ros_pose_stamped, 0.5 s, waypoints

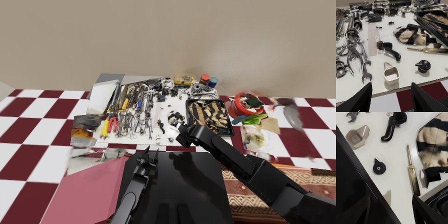R 367 -43 112, 23 34 -91, 82 -57 0, 53. L 300 109 82, 91 -25 -34, -27 -96 0, 49. Base. Camera 217 23 636, 50 1 -87, 1 -100 -1
right_pose: {position: {x: 0.3666, y: -0.0425, z: 0.1120}, orientation: {x: -0.867, y: -0.452, z: -0.185, w: 0.097}}
right_gripper: {position: 0.0534}
left_pose: {position: {x: 0.2998, y: 0.1085, z: 0.0819}, orientation: {x: 0.811, y: -0.110, z: 0.570, w: 0.078}}
left_gripper: {position: 0.0487}
base: {forward: 0.0000, left: 0.0000, turn_left: 0.000}

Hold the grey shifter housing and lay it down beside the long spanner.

finished: true
